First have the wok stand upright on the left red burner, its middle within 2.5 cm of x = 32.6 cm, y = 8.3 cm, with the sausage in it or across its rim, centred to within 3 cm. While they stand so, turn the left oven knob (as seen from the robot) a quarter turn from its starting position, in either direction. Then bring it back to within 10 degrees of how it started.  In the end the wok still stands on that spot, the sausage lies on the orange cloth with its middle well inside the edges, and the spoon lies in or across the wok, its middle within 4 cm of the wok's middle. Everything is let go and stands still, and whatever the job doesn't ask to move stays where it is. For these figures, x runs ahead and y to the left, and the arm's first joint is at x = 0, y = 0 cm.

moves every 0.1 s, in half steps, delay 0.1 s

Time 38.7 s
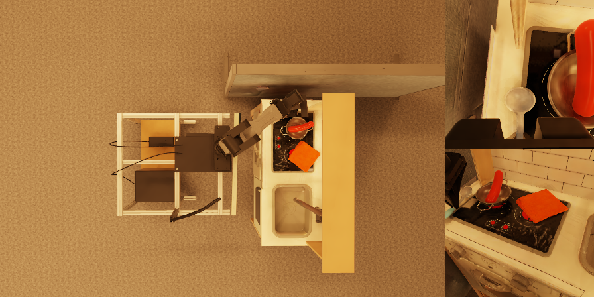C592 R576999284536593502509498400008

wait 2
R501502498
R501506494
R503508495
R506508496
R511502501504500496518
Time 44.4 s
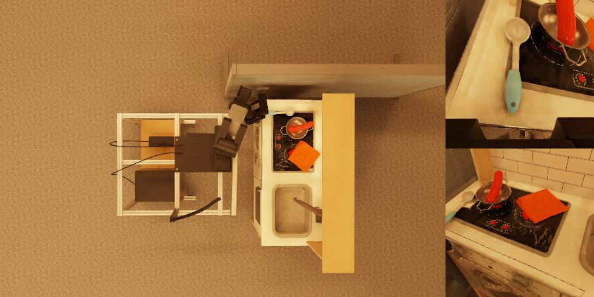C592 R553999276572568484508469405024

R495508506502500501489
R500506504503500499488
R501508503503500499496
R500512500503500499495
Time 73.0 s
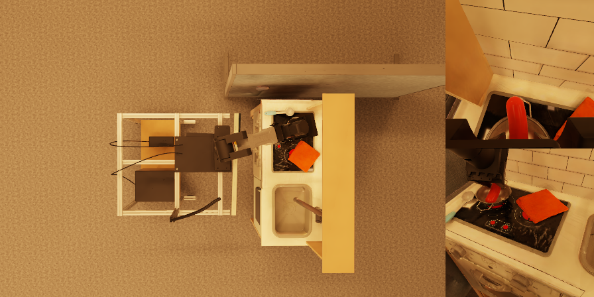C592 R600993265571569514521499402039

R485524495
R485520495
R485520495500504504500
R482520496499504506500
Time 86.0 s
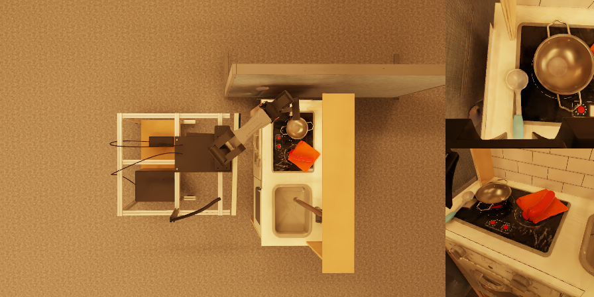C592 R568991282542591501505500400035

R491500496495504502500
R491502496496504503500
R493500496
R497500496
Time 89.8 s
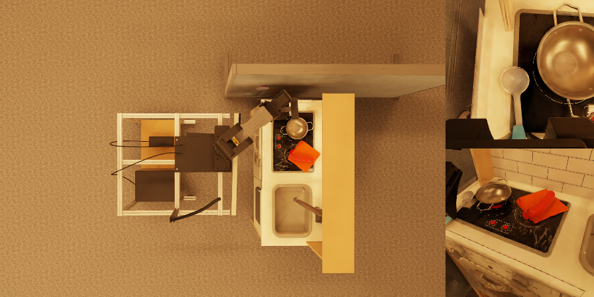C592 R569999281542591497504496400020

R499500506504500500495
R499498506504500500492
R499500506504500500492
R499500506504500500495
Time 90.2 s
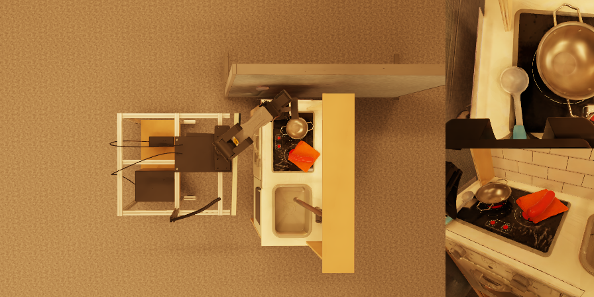C592 R569999281542591497504495400017

R499500506504500500495
R499500506504500502506
R499500506
R499500506
R499500506
R499500506
R499500506
R499500506
R500500504
R499500506
R499500506
R499500506
R499500506
R500500504
R501492507
R501484507
R503472508
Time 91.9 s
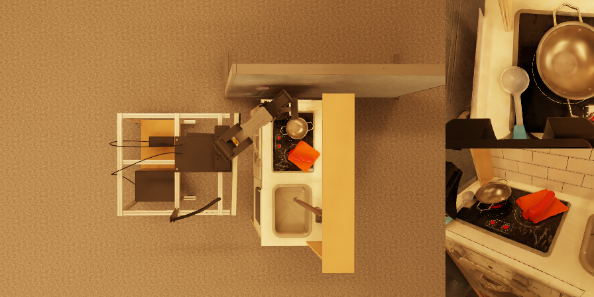C592 R569999281542591498504496400017

R505460509
R507442499
R507430490492502494500
R502426483489504495500
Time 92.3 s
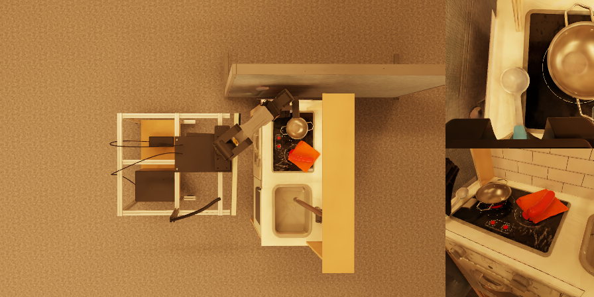C592 R569998285539592504505502400017

R496426480488504496500
R495448478486502497500
R495466475486502497500
R494480472485502499500
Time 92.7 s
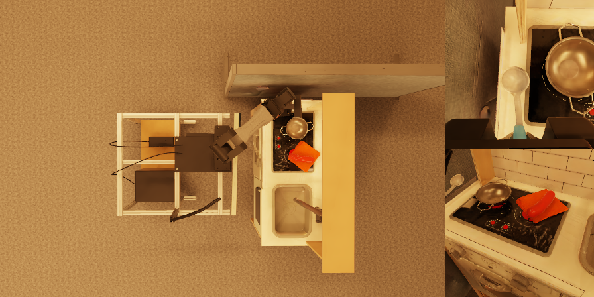C592 R569990287540591506504504400017

R497484474486502497500
R501482476487502496500
R503480479487502494500
R505482480487502494500
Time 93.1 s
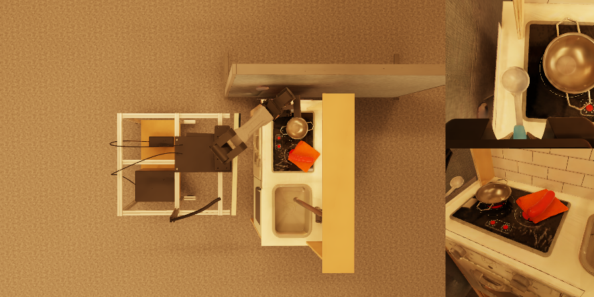C592 R568990286539592504504503400017

R509484487490502493500
R508492488494502495500
R504498493
hold
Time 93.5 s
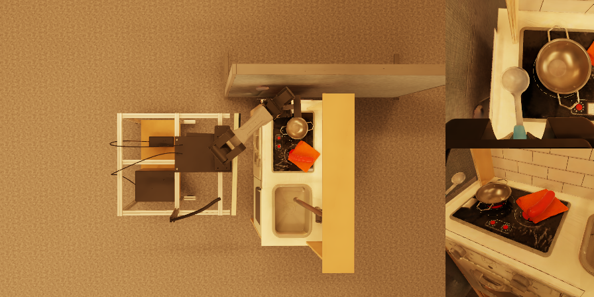C592 R569987283541591500503498400017

hold
hold
hold
R515500483500508509500
R530496461501516516500
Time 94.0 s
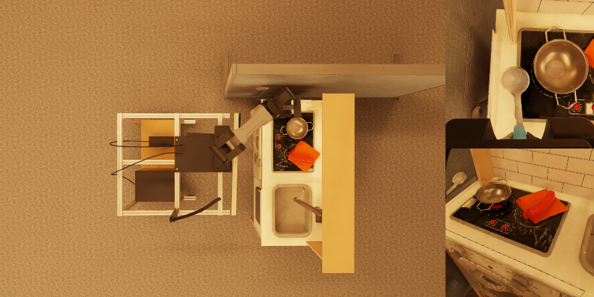C592 R569987283541591499503497400017

R544494448502524523500
R541502444500524527500
R525510454499518529500
R510512467499510529500
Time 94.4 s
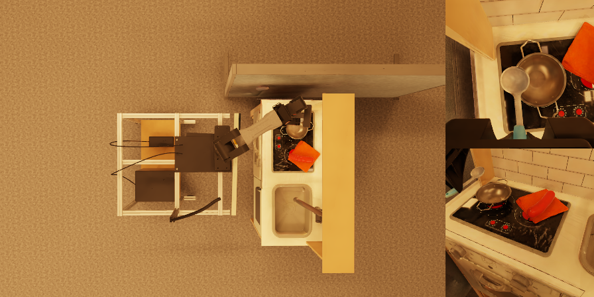C592 R577984276537593495490498401017

R504514473501506525500
R504516478501506521500
R503516479500506518500
R504518484501504516500
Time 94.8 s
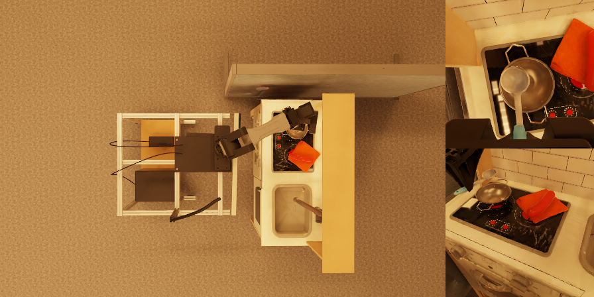C592 R580984271527596492482497402017

R504516487502504514500
R507516486502504514500
R507514486503504513500
R506514487501504512500
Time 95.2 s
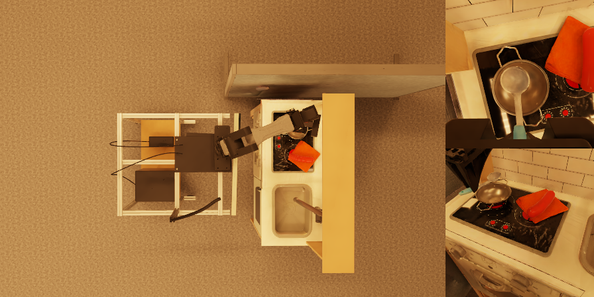C592 R581985269523597491480496402017

R502514492502502510500
R500514496502500510500
R499514497503498508500
R498514499501498507500
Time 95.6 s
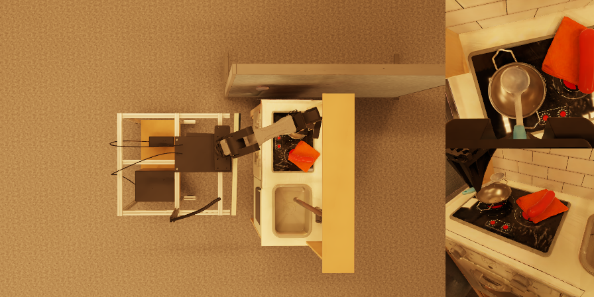C592 R582985267521597490478495403017

R500514500501500507500
R500514500501500507500
R498512499502500505500
R498506499
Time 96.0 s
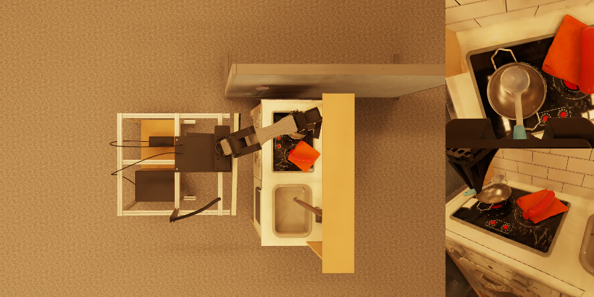C592 R582986267520598490478495403017

hold
hold
hold
R501512498
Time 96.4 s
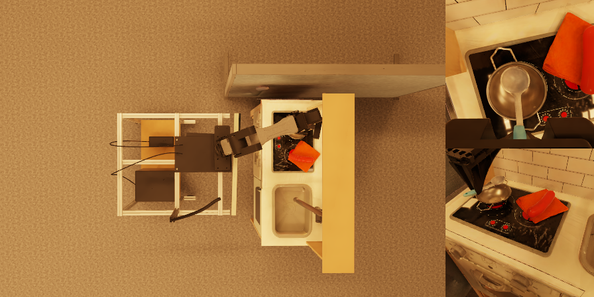C592 R582987267518598491478495402017

R502518496
R502526496
R499526497
R499528497
R501526498
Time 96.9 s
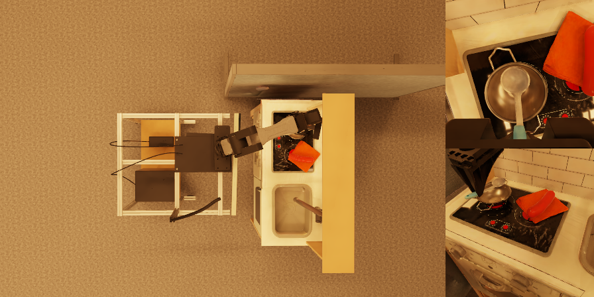C592 R582989267518598491478495402017

R501528498
R501526498
R501522498
R503518499
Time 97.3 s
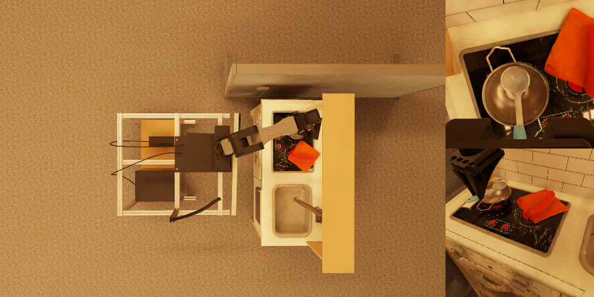C592 R582991267518598491479495402017

R501516498500500500517
R499514497500500500517
R496514498500500500511
R496514498
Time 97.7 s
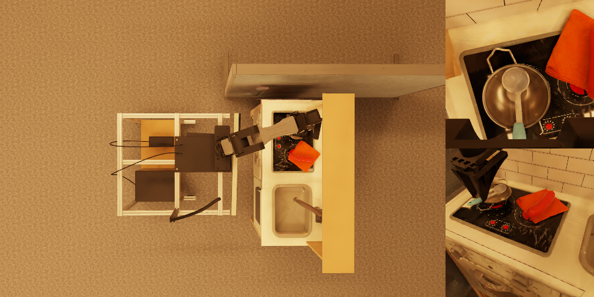C592 R583992267519598491479495402035

R496512498
R498508499
R500504500
hold
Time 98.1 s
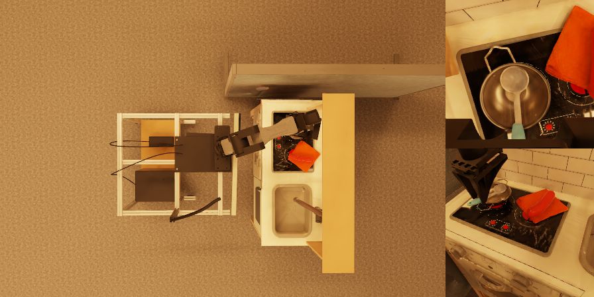C592 R582993267519598491479495402034

hold
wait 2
R496482500
R493462501
R480440499500494496500
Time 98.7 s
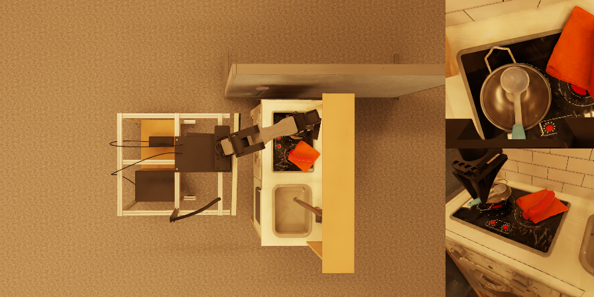C592 R582993267518598491479495402034

R471416499500490487500
R457410497502480474500
R443416494501472467500
R428438489497466465500
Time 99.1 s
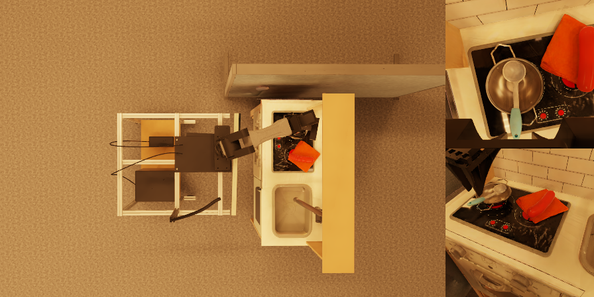C592 R578984266526596494483499401034

R431448486495466464500
R444452486495468464500
R455452487495470464500
R475466492496480476500
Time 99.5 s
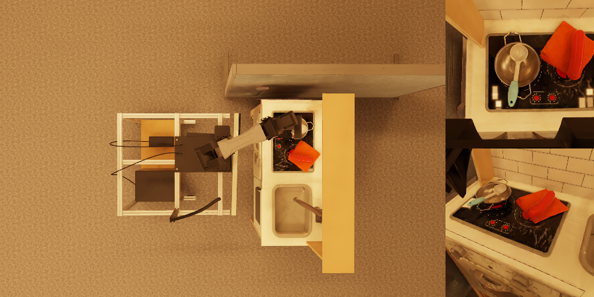C592 R567977264541591499498500400034

R489480495495488487500
R500492496496496494500
R499496497496498496500
R499496497
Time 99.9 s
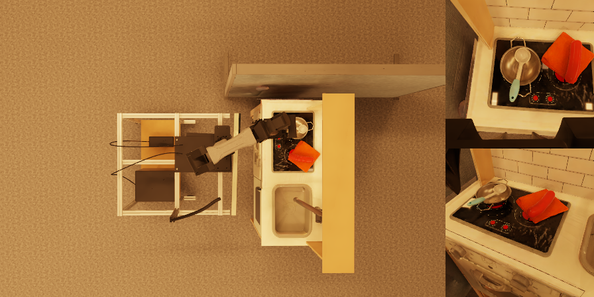C592 R564973264549587503506500400034

R499494497
R501494498
R501494498
R500496500
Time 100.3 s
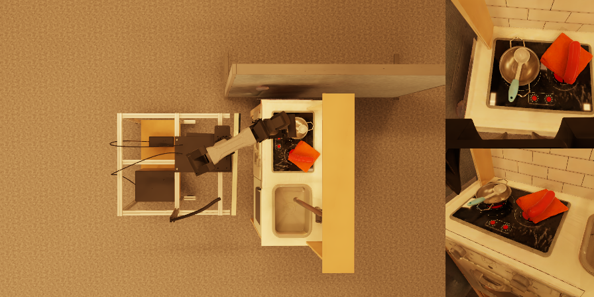C592 R564973263550587502506498400034

hold
hold
hold
hold
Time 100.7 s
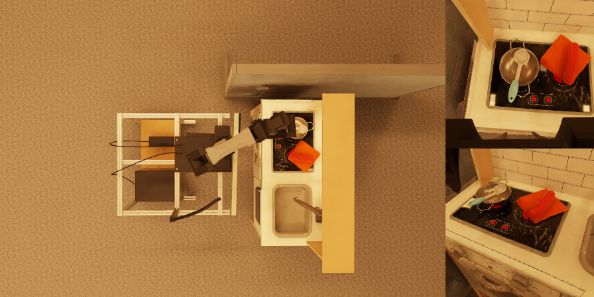C592 R564973263551586502507498400034

hold
hold
hold
hold
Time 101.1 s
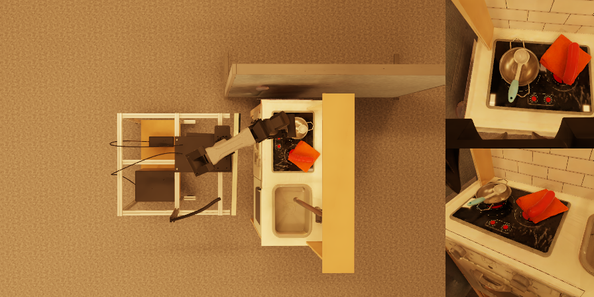C592 R564973263551586502507498400034

hold
hold
hold
hold
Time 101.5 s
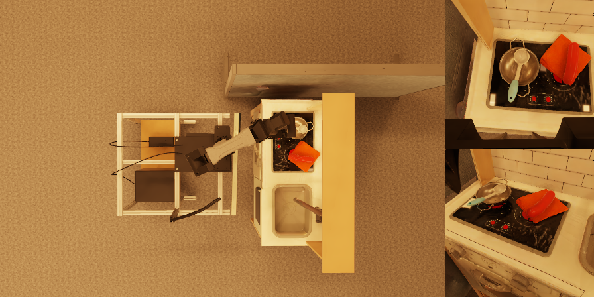C592 R564973263551586502507498400034

hold
hold
hold
hold
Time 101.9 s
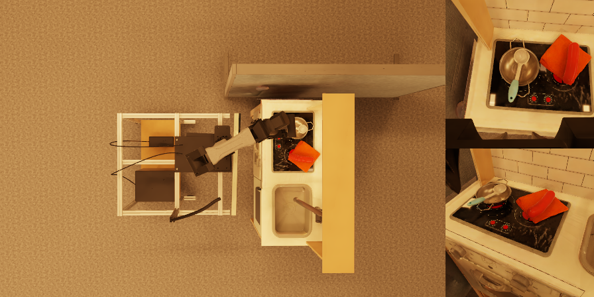C592 R564973263551586502507498400034

done
